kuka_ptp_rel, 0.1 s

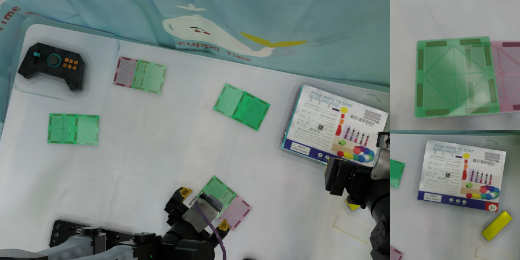R joints -12 78 98 -83 -5 -12, 279 -271 303, 47 0 -89, 3 -100 2, 93. L joints -77 71 23 -7 -27 -41, 134 -17 44, 57 -40 -72, -49 -87 10, 93. Camera 220 32 1087, 9 1 -100, 20 -98 1

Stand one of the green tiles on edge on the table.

L: PTP_REL {A1 0.24, A2 0.85, A3 -0.06, A4 0.85, A5 0.00, A6 0.23}
